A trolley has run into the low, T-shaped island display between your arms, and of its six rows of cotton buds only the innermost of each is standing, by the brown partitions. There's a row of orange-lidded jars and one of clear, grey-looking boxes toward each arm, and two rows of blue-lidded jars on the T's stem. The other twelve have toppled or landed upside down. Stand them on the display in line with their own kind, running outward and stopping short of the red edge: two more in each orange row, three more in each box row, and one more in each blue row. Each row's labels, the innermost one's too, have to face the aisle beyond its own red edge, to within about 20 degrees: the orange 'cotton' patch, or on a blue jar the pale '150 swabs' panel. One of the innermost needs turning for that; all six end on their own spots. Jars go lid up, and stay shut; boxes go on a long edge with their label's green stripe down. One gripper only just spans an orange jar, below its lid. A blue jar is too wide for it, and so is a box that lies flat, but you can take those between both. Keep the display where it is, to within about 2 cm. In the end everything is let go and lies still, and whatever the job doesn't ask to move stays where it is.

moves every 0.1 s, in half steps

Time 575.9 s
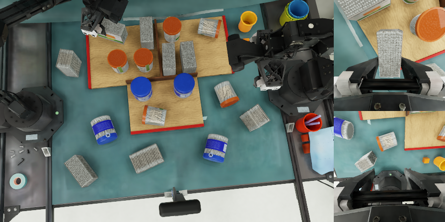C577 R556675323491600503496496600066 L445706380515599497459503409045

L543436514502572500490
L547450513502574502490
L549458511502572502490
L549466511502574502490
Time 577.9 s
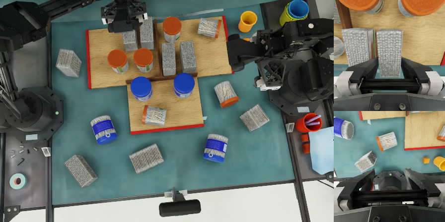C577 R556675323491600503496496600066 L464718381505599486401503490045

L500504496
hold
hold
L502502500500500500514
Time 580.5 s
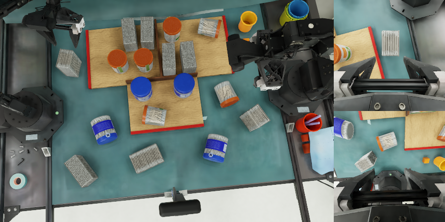C577 R556675323491600503496496600066 L413704358496587451401504515066

L490536481494500501500
L495522489
L496510496
L496508496
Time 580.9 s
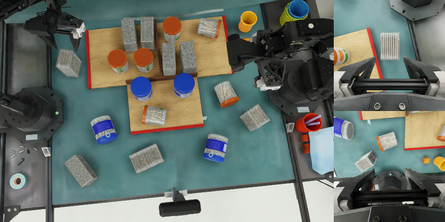C577 R556675323491600503496496600066 L412707356496587451401504515066

L496508496
L496508496
L496506498
hold
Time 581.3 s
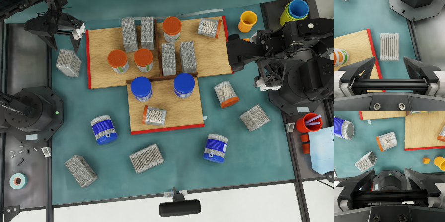C577 R556675323491600503496496600066 L412708356496586450401504515066

hold
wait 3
L495526485
L495552471498498502500
L495564465
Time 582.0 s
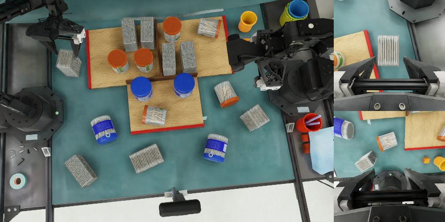C577 R556675323491600503496496600066 L411713353495586448401503514066

L500564464
L499552470
L502540476
L503522486
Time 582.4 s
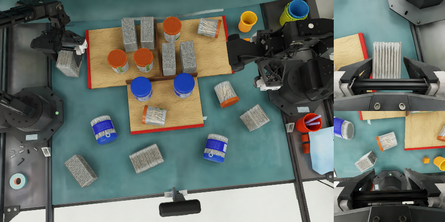C577 R556675323491600503496496600066 L410722348495585448401503513066

L505508492502502500500
L504502498502502500460
L504500496502502500460
L504500498502502500471
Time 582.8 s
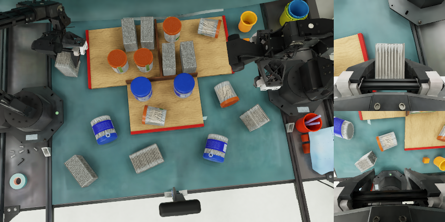C577 R556675323491600503496496600066 L410722348495586449401503514045

L504500498502502500479
L504500498502502498479
L504500498502500498479
L502498500
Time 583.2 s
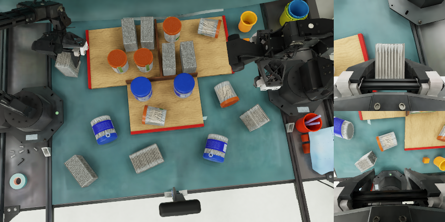C577 R556675323491600503496496600066 L410722347495586449401503515045

hold
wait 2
L503474506502500498490
L505448511504500498490
L516430518504476498490
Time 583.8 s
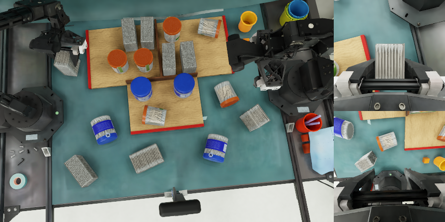C577 R556675323491600503496496600066 L411718348497586450401503513045

L527424527502454498490
L540434538500436496490
L548446547500428496490
L555462552500426496490
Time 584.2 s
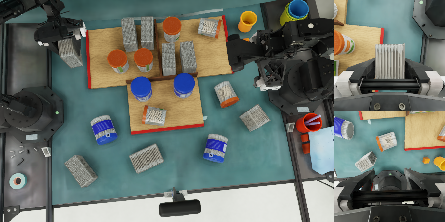C577 R556675323491600503496496600066 L418708354515586452403503475045

L559472554498426496490
L561480556500424496490
L561486558500424496490
L559494554498426496490
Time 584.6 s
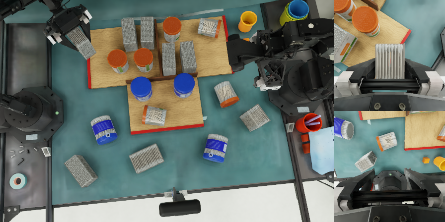C577 R556675323491600503496496600066 L428706362535586464425502434045

L557500552498426496490
L555512552498426498490
L553520549498426498490
L546532539498436498490
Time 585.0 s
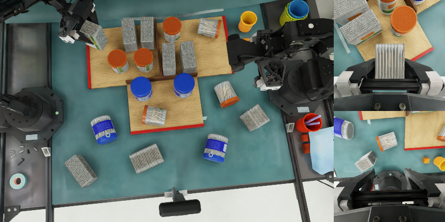C577 R556675323491600503496496600066 L436708371548586483463502407045

L539540532500444498490
L522548520500464498490
L511550511500482498490
L503542508500492500490
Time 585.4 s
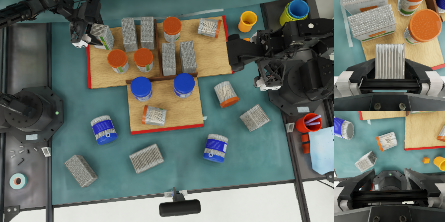C577 R556675323491600503496496600066 L439716374551586493482502402045

L501534506
L502520504
L502510504
L502502504
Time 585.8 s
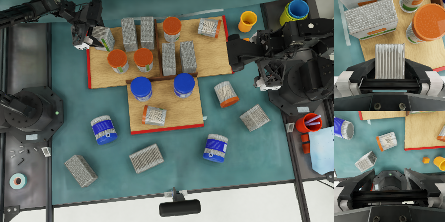C577 R556675323491600503496496600066 L439719374551586493483502401045

L502502504
L502502504
L502502504
L502502504
hold
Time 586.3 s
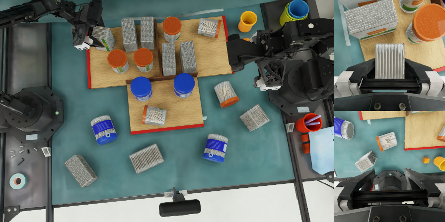C577 R556675323491600503496496600066 L439719374551586493483502401045

L502500504
hold
hold
L500500504
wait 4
L500502502500500500514
L500500504500500500506
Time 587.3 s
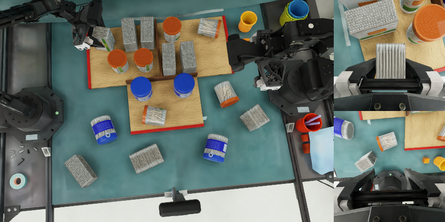C577 R556675323491600503496496600066 L440720374551586493483501401050

hold
L502494502
L502494502
hold
L500496502
L491466509504500498500
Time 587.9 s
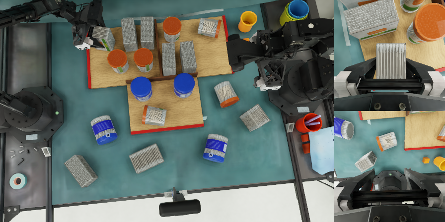C577 R556675323491600503496496600066 L439720374551586492483502402051

L481440514506500497500
L468418517506498497500
L460416514
L471410507
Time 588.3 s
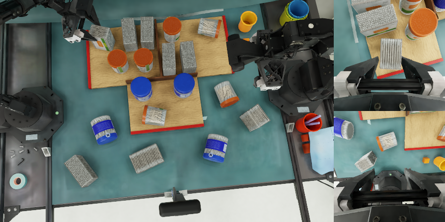C577 R556675323491600503496496600066 L435707376552585494482503402051

L486404503
L494384499511502495500
L496368500517502492500
L490354501532502485500
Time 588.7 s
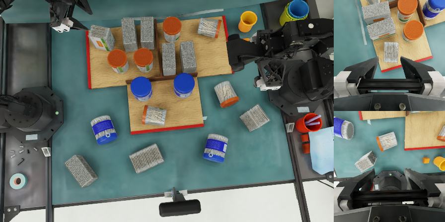C577 R556675323491600503496496600066 L434688376554584499481510402051

L486350503542502480500
L478348504549502477516
L475348506549502477516
L457356512551504477509
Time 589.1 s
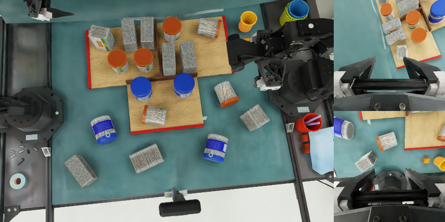C577 R556675323491600503496496600066 L430661376565574519481540410065

L442364514553508475500
L434464516524506478500
L438556516494504479500
L457628510464504480500
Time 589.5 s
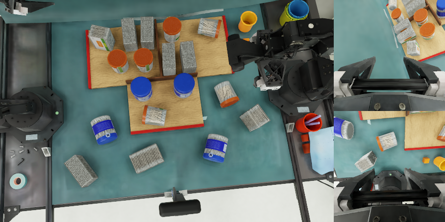C577 R556675323491600503496496600066 L419656378574563525481554418066

L471650505450502479500
L486654501444502478500
L490650501442500478500
L498638496444500480500
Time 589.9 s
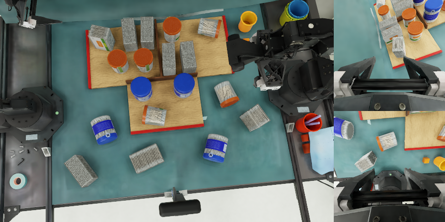C577 R556675323491600503496496600066 L416682380581559504484529406066

L501626494448500481500
L509610493455500484500
L513600491459502486500
L527572489473502491500
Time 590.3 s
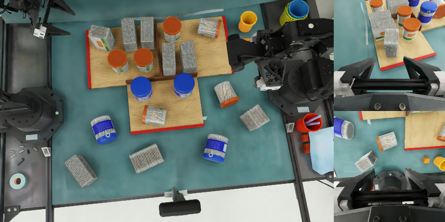C577 R556675323491600503496496600066 L417701380585551490485507401066

L540546486486500495500
L532524485494500497500
L517512488
L507506491
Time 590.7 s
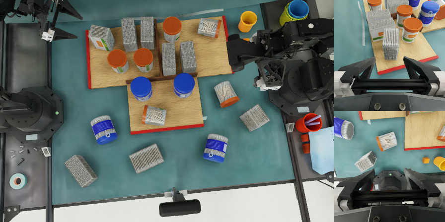C577 R556675323491600503496496600066 L421705379586550489484505401066

L503506492
L503506490
L503506490
L503504492
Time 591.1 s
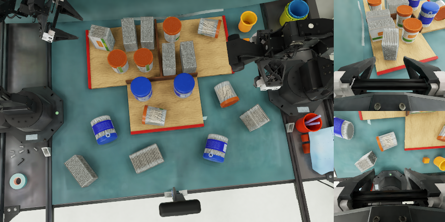C577 R556675323491600503496496600066 L421706378586550489485504401066

L503502494
hold
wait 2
L524514496500506498500
L549528493500510500500
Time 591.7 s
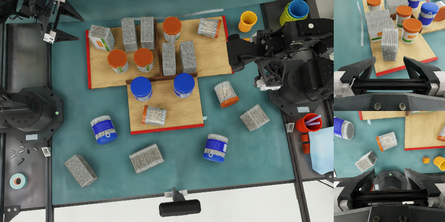C577 R556675323491600503496496600066 L423707377586549487484503401066

L565536488500508500500
L565536488500506500500
L551528493
L539524494
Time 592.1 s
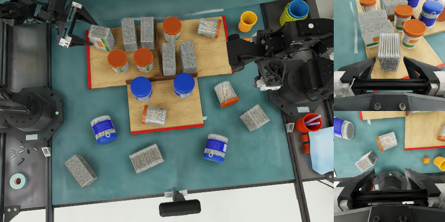C577 R556675323491600503496496600066 L434713375586549484480503402066

L520512498
L508506499
L502502500500500500460
L500502498500500500460
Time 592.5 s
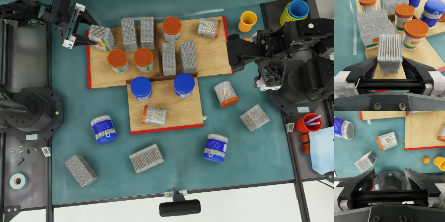C577 R556675323491600503496496600066 L436714375586549484480502402049

L500500500502500500471
L500500500502500500479
L500500498500500502479
L500500498500500502479
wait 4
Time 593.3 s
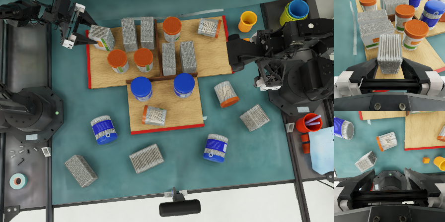C577 R556675323491600503496496600066 L436714375586549484480502402045

L502472504504502500490
L501444508508502499490
L507432509521512512490
L511430511538524524490
